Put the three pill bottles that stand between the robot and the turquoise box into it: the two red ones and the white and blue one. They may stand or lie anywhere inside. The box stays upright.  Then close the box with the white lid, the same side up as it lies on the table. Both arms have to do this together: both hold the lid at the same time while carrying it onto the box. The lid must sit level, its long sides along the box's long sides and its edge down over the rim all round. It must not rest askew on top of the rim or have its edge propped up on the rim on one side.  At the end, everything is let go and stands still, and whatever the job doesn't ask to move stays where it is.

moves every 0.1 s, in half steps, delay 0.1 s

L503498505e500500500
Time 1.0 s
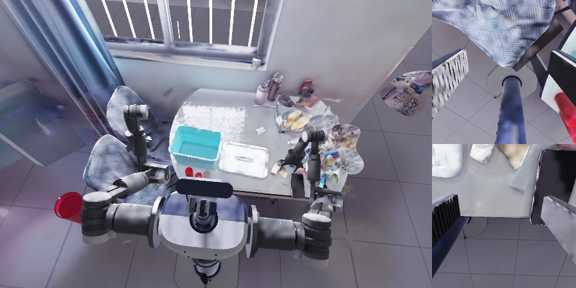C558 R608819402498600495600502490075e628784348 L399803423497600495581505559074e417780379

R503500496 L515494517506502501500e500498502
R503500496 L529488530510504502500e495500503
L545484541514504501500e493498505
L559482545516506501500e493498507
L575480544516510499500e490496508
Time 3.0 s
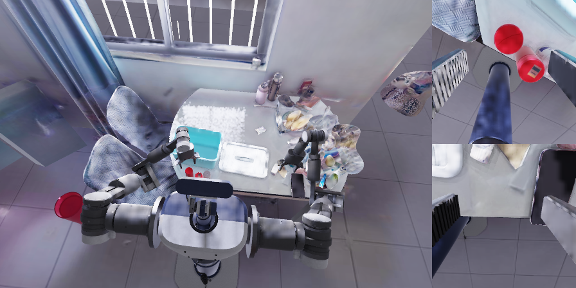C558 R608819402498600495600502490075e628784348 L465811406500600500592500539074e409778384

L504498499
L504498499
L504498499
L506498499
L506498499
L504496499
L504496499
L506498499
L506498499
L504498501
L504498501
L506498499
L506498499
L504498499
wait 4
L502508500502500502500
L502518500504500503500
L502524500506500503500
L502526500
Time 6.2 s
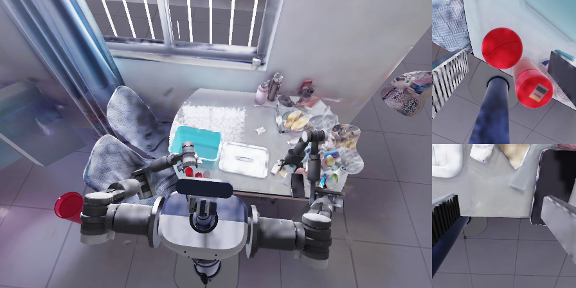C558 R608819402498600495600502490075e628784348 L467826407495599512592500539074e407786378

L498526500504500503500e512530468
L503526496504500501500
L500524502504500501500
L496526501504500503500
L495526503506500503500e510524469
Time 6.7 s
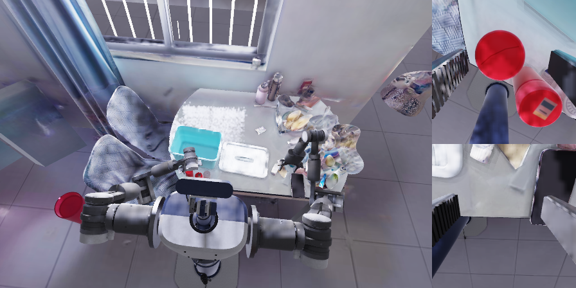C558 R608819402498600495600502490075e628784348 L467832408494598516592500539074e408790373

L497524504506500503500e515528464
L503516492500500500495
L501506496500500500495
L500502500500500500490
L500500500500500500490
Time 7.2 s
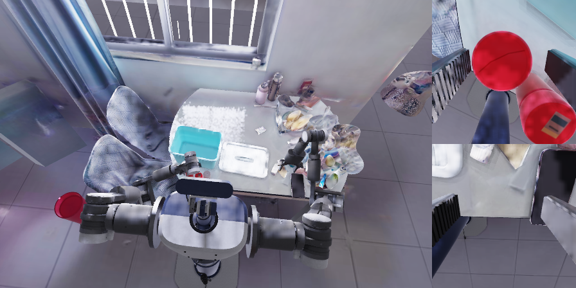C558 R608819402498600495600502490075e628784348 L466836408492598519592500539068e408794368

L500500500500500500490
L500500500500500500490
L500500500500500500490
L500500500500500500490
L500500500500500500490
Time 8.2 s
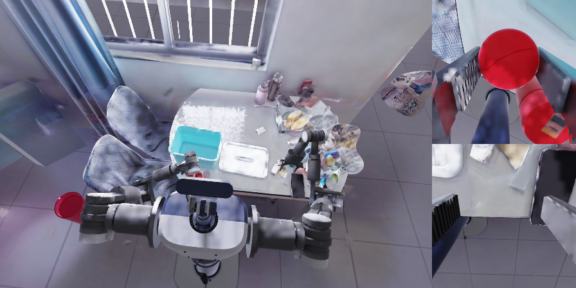C558 R608819402498600495600502490075e628784348 L466836408492598519592500539047e409793369

L500460500498500500505
L504432501493500495500
L506410501485500493500e544468526
L507396505483500491500e550454536
L510392502482500489500
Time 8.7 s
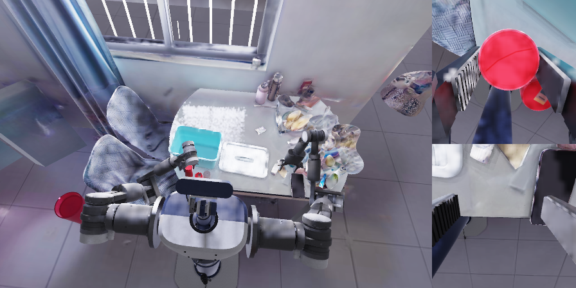C558 R608819402498600495600502490075e628784348 L465821407494599510592502539047e415788373

L507390505484500489500
L509388506484500489500e527424556
L511394508483502491500e511416561
L507398519487504494500
L510430524499516496500
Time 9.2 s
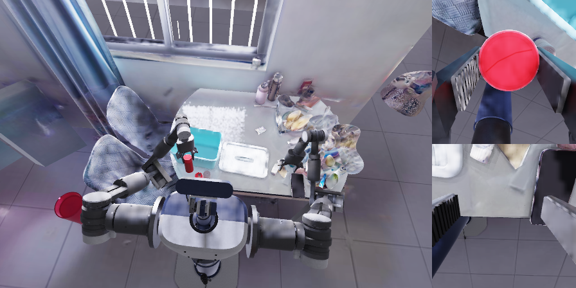C558 R608819402498600495600502490075e628784348 L467794408502600492593501537047e422771385

L512460523511528498500e468450541
L508476524513530498500e450452542
L500480533514530501500
L507480530514532501500
L511480528514532501500e466452530
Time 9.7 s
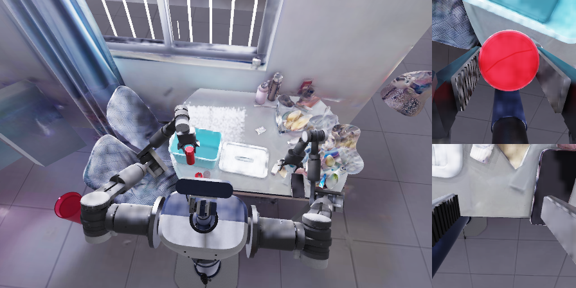C558 R608819402498600495600502490075e628784348 L470784413504600498599497515047e418759394

L509480528514530501500e462448530
L502480533514530502500
L509480530514532501500
L509480530514532501500
L509482528512530500500
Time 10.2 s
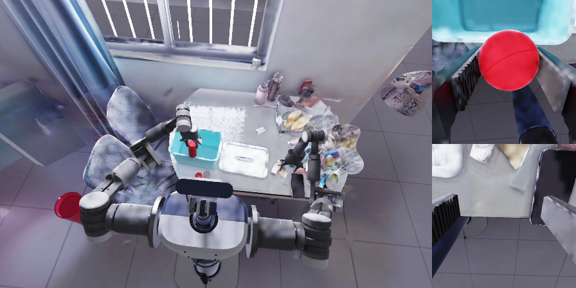C558 R608819402498600495600502490075e628784348 L474779421505599510598497479047e412749399

L511480528512530500500
L508484524510524500500
L507486519508520499500
L502492511506510501500
hold
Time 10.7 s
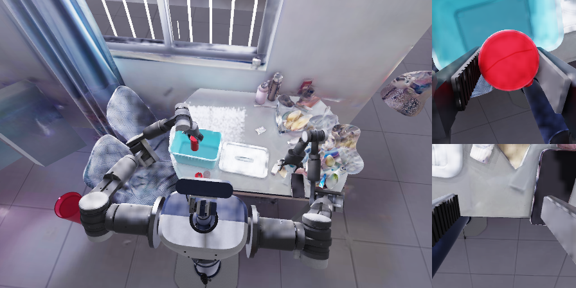C558 R608819402498600495600502490075e628784348 L477775427509598517590499456047e409744401

hold
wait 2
L507510505498500498500e500506498
L526538523495498495500e507518495
L546576547493496495500e514530488
L554610563494496497500e521542484
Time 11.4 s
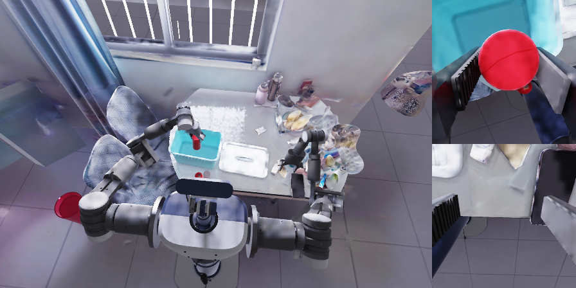C558 R608819402498600495600502490075e628784348 L480780432511598517590497457047e410746401

L548638574496496497500e524552478
L533656575e525556474
L516662568499500506500e525552472
L503650553503502509500e525544474
L494622535503504507500e516536479
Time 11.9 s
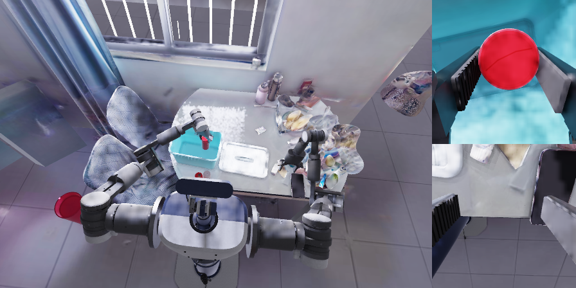C558 R608819402498600495600502490075e628784348 L490817452511598518591497458047e415758395

L493576517e508522487
L496530501e505508495
L500506498
hold
hold
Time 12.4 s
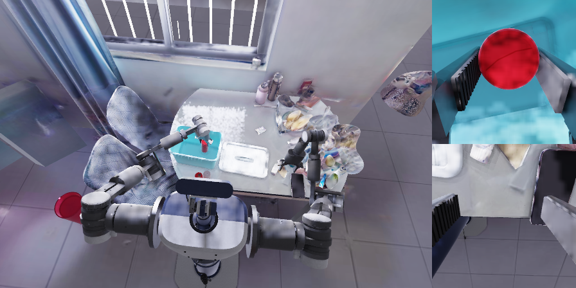C558 R608819402498600495600502490075e628784348 L489830456509598518590499457047e417763392

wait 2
L500508500
L500516500
L498520500
L498520498
L498512498500500502517
L500504500500500502517
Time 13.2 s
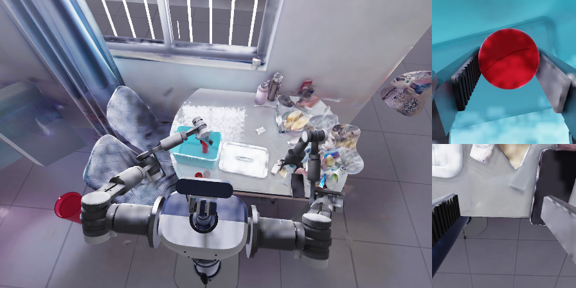C558 R608819402498600495600502490075e628784348 L489834456509598518590499456049e417764392

L502500500500500500513
hold
hold
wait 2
L497480495
L495460493
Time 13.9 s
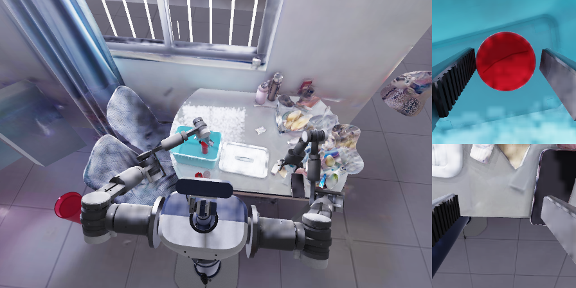C558 R608819402498600495600502490075e628784348 L489834455509598518590500456062e417764392

L494428489500502500513
L493406484500504502513
L494396479500508500509
L491396470498508502500
L491414448498508502500
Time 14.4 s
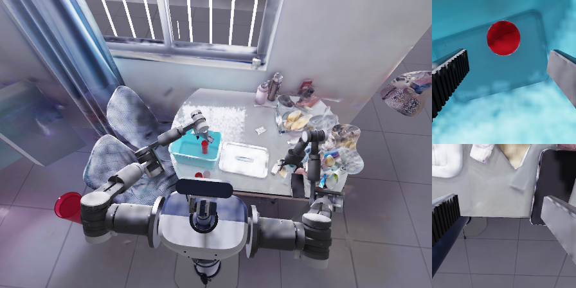C558 R608819402498600495600502490075e628784348 L486813449508598516588501452073e416758395

L495428426500508500500
L493438413498510502500
L494442411498510502500
L496442412498508502500
L496444410498510502500e505486505
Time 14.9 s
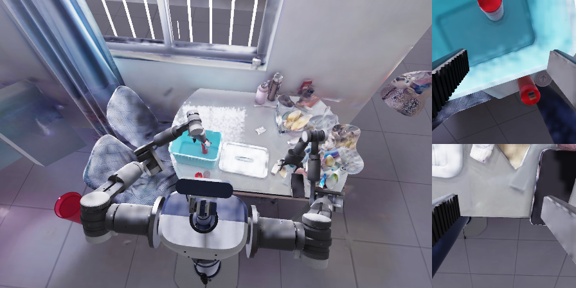C558 R608819402498600495600502490075e628784348 L483794429506599513584502446073e416756396

L499452427498508500500e503482507
L496458444500508500500
L499478469
L503494492
hold
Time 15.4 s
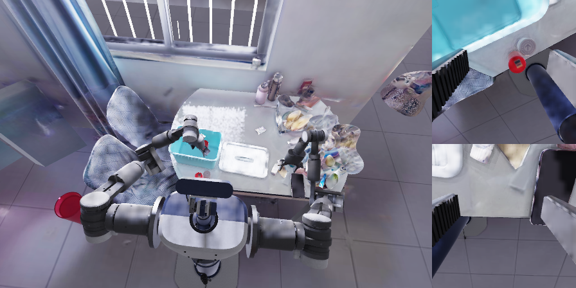C558 R608819402498600495600502490075e628784348 L483785413506599511581501441073e418755396

hold
L499524496498504502500e499516494
L499586484495514505500e494560475
L497650461490524510500e491602450
L491682435484532511500e486622430
L487670425484532509500e485610426
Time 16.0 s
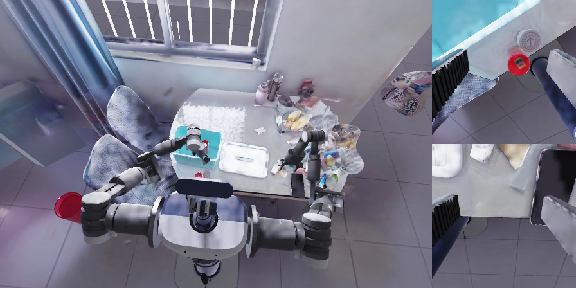C558 R608819402498600495600502490075e628784348 L483806409504600506572502430073e417767390

L488616441488520508500e490574445
L493548470495506505500e496530475
L499510492
hold
hold
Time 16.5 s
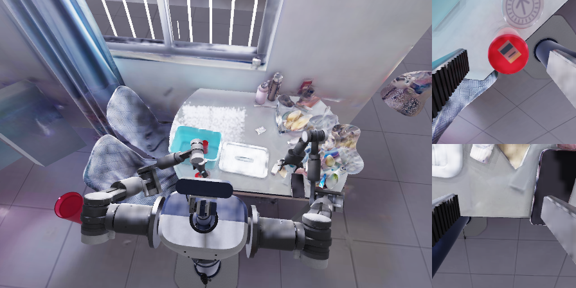C558 R608819402498600495600502490075e628784348 L481825400499600500563500422073e415781380

hold
L500510498
L500522498
L499526496
L497526495
L499526496e503526474
L499528496e505528470
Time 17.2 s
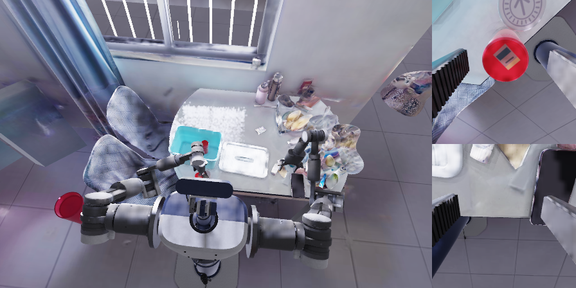C558 R608819402498600495600502490075e628784348 L481830399499600501563501422073e414783379

L502528490
L499526494
L499514496498500500495
L498506498500500500495e502508490
L500502502500500500495e503506492
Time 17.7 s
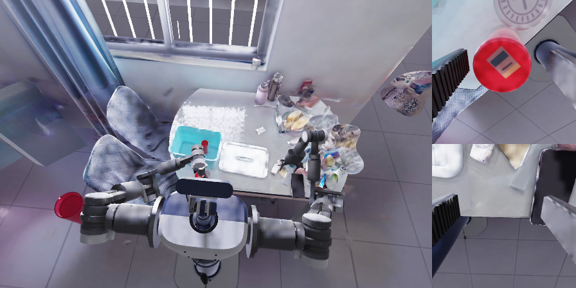C558 R608819402498600495600502490075e628784348 L481836398499600500563501422071e414787375

L500500498498500500490
L500500500500500500490
L500500500500500500490
L500500498500500500490
L500500500500500500490
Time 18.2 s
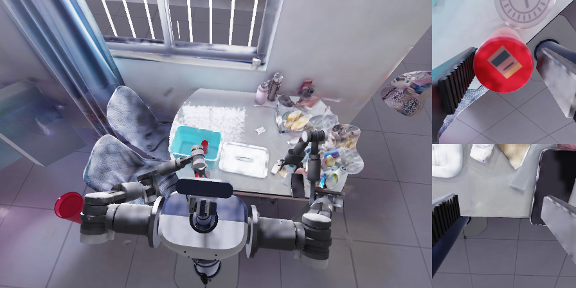C558 R608819402498600495600502490075e628784348 L481836398499600500563500422054e414788374

L500500500500502500490
L500500500500500500490
L500500500500500500495
L500500500500500500495
L496482499500500500495
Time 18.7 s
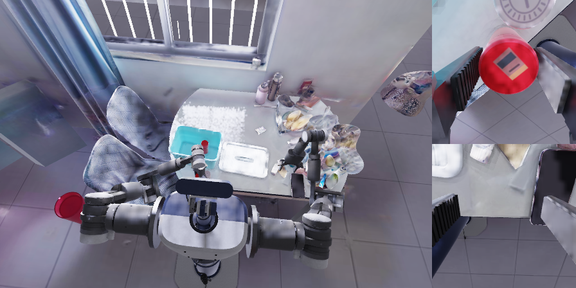C558 R608819402498600495600502490075e628784348 L481836398499600500563501422048e415788374

L492464497500500500505
L498438500500498498500
L502418500500494498500
L506404503502494498500
L506398503502494498500
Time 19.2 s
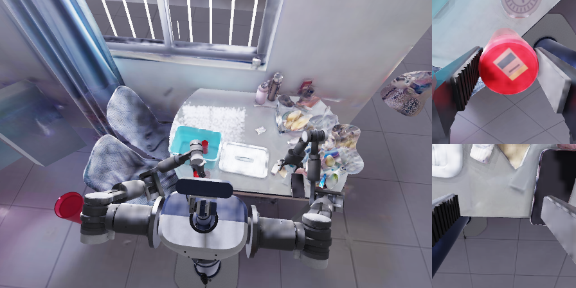C558 R608819402498600495600502490075e628784348 L479822397498600499565501424048e419783377

L504398511500494498500
L503398517500494498500
L499400528502494498500e511422553
L498402536500494498500e493412562
L483412560502492500500
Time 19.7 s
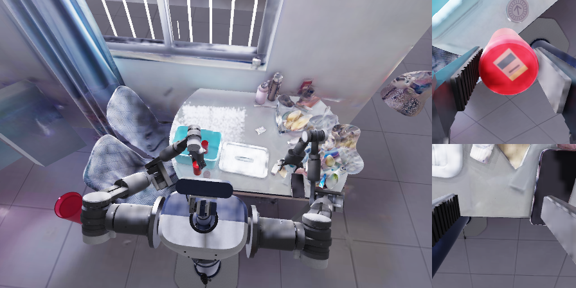C558 R608819402498600495600502490075e628784348 L480796400499600499569499428048e426769386

L483422572502492498500
L480434578502492500500e460412552
L477442583502492500500e450408552
L472450578504492503500
L479460557502494500500
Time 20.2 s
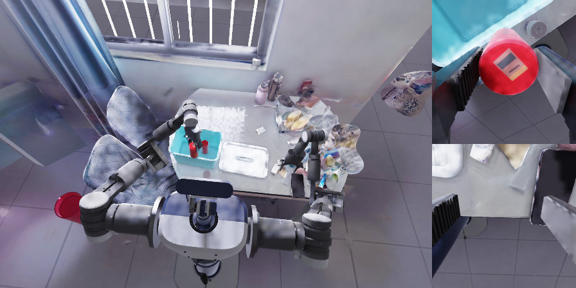C558 R608819402498600495600502490075e628784348 L475779419499600499574500433048e420748398

L491478529
L496494509e489486506
Le493492505
L496500501
hold
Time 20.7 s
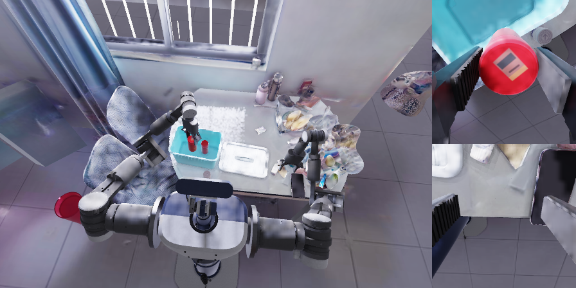C558 R608819402498600495600502490075e628784348 L473775425500600500575500434048e418742400

hold
L503512509e498502500
L511548528496498497500e492512499
L512594555492496497500e482526497
L500638577492496497500e475536493
L482664590e471542493
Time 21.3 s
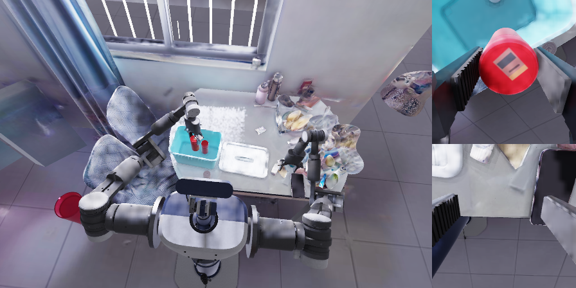C558 R608819402498600495600502490075e628784348 L476788434503600498575496434048e415746400

L455676589499498504500e471542491
L437666580503500507500e471540491
L434636561503500509500e477532492
L451586534501500506500e487520494
L478534510e492510497
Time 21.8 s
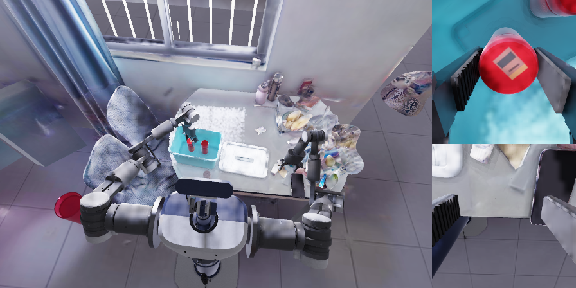C558 R608819402498600495600502490075e628784348 L465828454501600499575499434048e409755398

L496506501
hold
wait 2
L500508500
L500516500
L498520498
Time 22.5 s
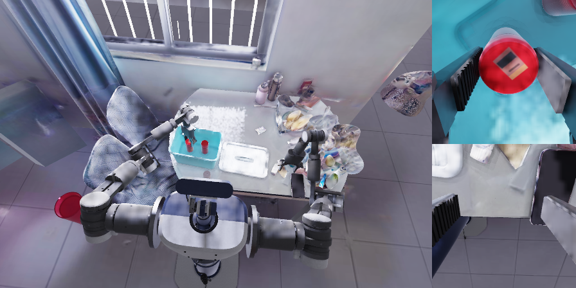C558 R608819402498600495600502490075e628784348 L463831456500600499575500434048e408756397

L498520498
L500512498500500500517
L500504500500500500517
L500500500500500500513
hold
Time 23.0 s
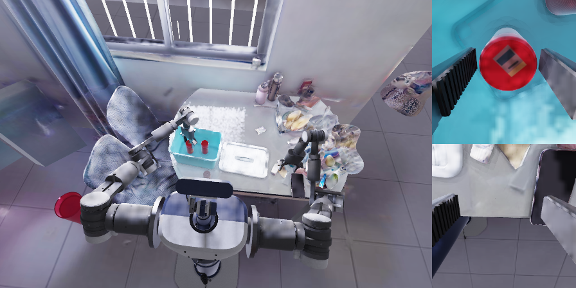C558 R608819402498600495600502490075e628784348 L463834456500600499575500434061e408757397

hold
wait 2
L500480500
L500462500
L502432502502498500512
L500408502502496498512
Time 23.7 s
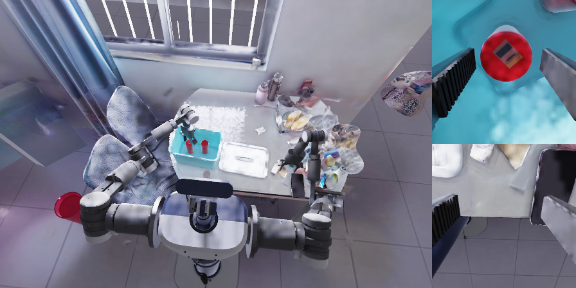C558 R608819402498600495600502490075e628784348 L463829455499600499575500434064e408755398

L504398499505492497509
L506398491507490497500
L515414460507492497500
L522432433507490497500
L526444421505492497500
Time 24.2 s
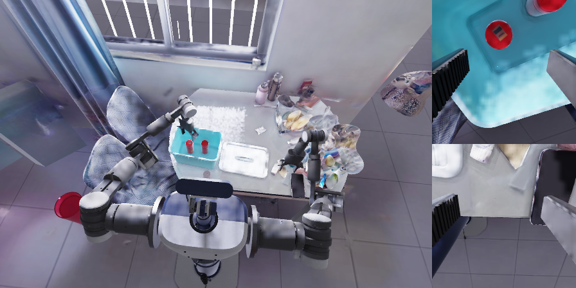C558 R608819402498600495600502490075e628784348 L465804449500600503581502441072e407750400

L527446418505494497500
L527446418505492497500e509508496
L529446416505492495500e514502499
L527444419507494497500
L527446418507494497500
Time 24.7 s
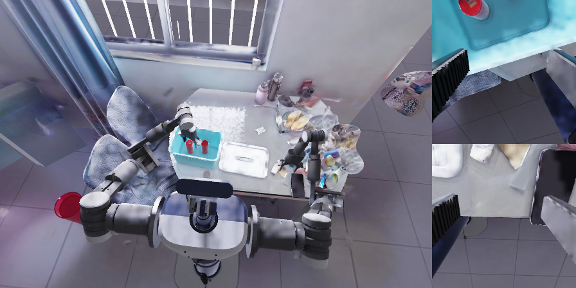C558 R608819402498600495600502490075e628784348 L471789427502600508587502450072e409753398

L527454430505496497500
L524464443503498496500
L514480470e508486503
L506494491e490486508
L495498503
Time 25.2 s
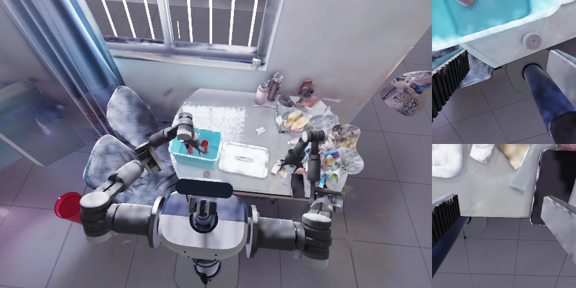C558 R608819402498600495600502490075e628784348 L476780412504599510588501453072e417753397

hold
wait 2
L504508501500498500500e503506496
L512532500500494500500e506526487
L520560500502490498500e513552476
L527586495502486498500e517574460
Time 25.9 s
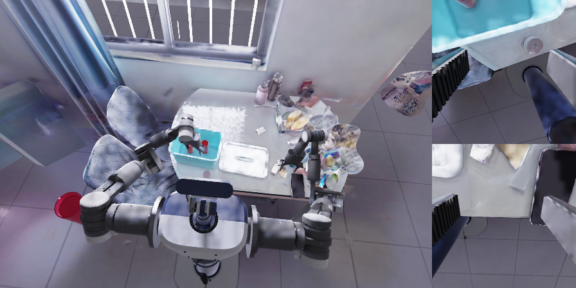C558 R608819402498600495600502490075e628784348 L477784414504599512590502456072e417756395

L533606486500484498500e520588447
L536616478503484496500e522596433
L538616468505484497500e524598423
L536612460505486497500e526592415
L534600455505488497500e522584413
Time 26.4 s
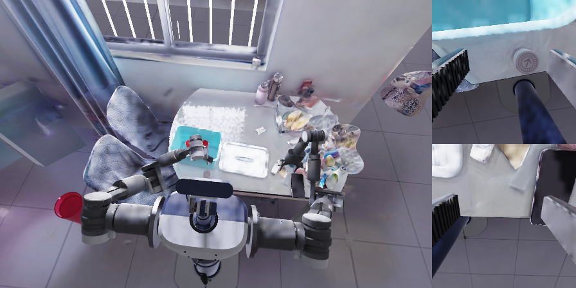C558 R608819402498600495600502490075e628784348 L486811411504598519596501471072e422778380

L531584453505488497500e521570416
L526566456505490497500e517554426
L519548463502494498500e513540441
L511528475502498500500e509522463
L506512489e503508484
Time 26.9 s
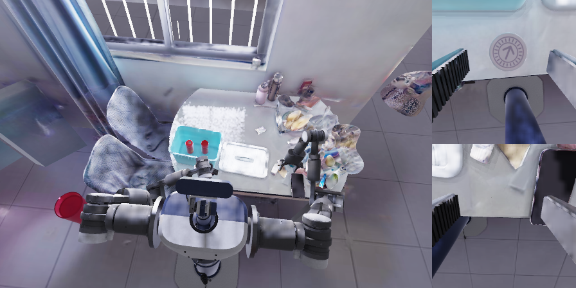C558 R608819402498600495600502490075e628784348 L492828403504597525598501480072e426793363

L503504496
hold
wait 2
L502510502
L501520504
L501524506
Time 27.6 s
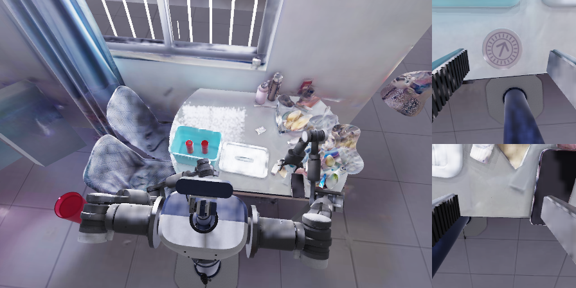C558 R608819402498600495600502490075e628784348 L494830402505597525598500480072e426795361

L499526508
L499526506
L499526506e499510486
L499524506e501510484
L501526504
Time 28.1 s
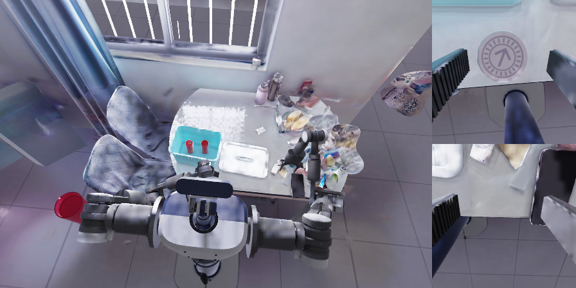C558 R608819402498600495600502490075e628784348 L494837404504597526598501480072e425796359

L502514502498500500495
L500504500500500500495
L498500500500500500495
L498500500500500500490
L500500502500498500490
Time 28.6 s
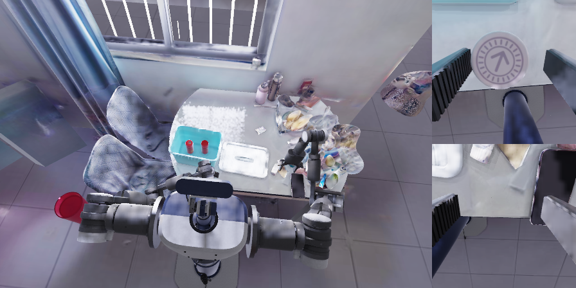C558 R608819402498600495600502490075e628784348 L494840404505597525598500480066e424797358

L500500500500500500490
L500500500500500500490
L500500500500500500490
L500500500500500500490
L500500500500500500490
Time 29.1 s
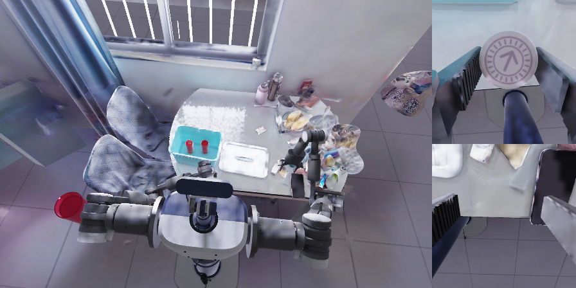C558 R608819402498600495600502490075e628784348 L494840404505597525598501480046e424797358

L500500500500500500495
L498500500500500500490
L498500500500500500495
L500500500500500500495
L500482500500500500495
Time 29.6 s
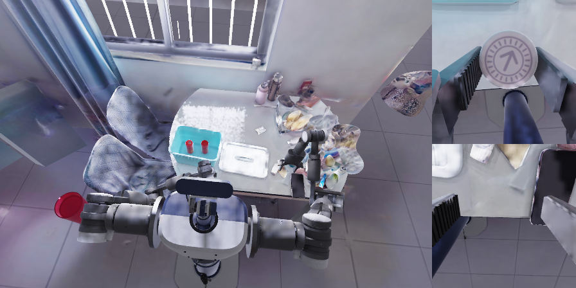C558 R608819402498600495600502490075e628784348 L494840404505597525598500480045e424797358

L500464500500500500505
L504434501
L504412503
L508400503
L508394503
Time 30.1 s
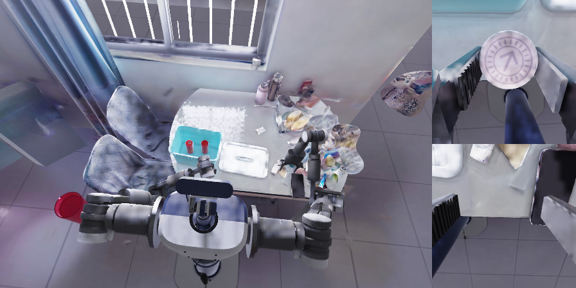C558 R608819402498600495600502490075e628784348 L493825404503597525598502481045e430792362

L508392503
L505392505
L499390514
L498390520
L484406546
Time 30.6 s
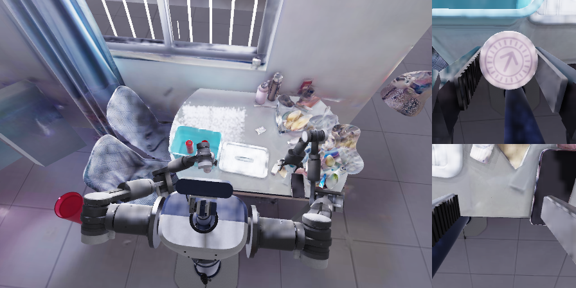C558 R608819402498600495600502490075e628784348 L494798404504597524598501480045e435775377

L471422572
L464436577e456430561
L461442580e444426563
L460450576
L469460557
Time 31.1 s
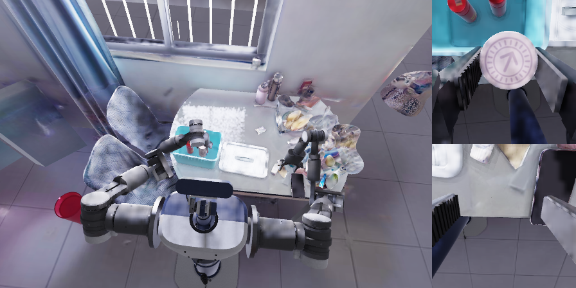C558 R608819402498600495600502490075e628784348 L487781419505597524598500480045e429758391

L484478530e474468522
L494492509e483482513
L495498503
hold
hold
